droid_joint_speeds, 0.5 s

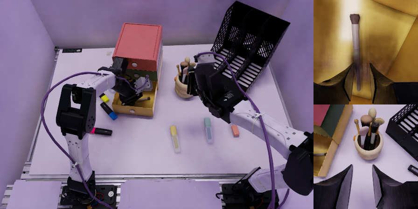R joints 37 78 61 -9 24 15, 367 -104 221, 90 16 -40, 15 -99 -5, 33. L joints -15 118 84 -40 27 61, 405 149 24, 12 -49 -86, -98 -19 -3, 26. Camera -184 20 942, 53 2 -85, -1 -100 -3

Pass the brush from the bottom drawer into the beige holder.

[0.00, 0.00, 0.00, 0.00, 0.00, 0.00, 0.60, 0.00, -0.01, 0.01, -0.02, 0.01, -0.01, 1.00]
